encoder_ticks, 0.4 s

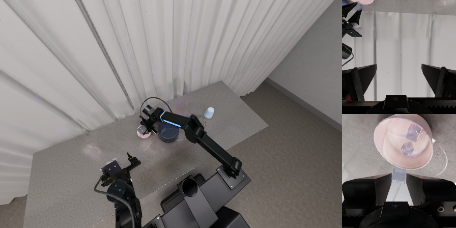R joints 24 157 133 -40 -29 -83, 522 68 102, 14 60 -79, -89 -27 -37, 24. L joints -6 56 23 15 -6 -2, 340 232 305, 94 0 -34, 0 100 0, 85. Camera 127 69 884, 44 -27 -85, -52 -85 0
2316,3835,3556,1597,1719,1101,24,1981,2684,2310,2214,1984,2027,85

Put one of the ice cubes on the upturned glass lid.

2196,3598,3187,1691,1640,1093,13,1981,2684,2310,2214,1984,2027,85
